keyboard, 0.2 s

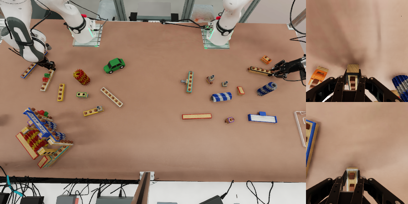R -739 918 567, 0 100 0, 99 0 -16, 32. L 849 915 532, -48 87 12, -25 0 -97, 32. Camera 935, 0 95 32, 100 0 0

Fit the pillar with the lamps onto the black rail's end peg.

R> a1 s1 x31 L> a2 r24 x32
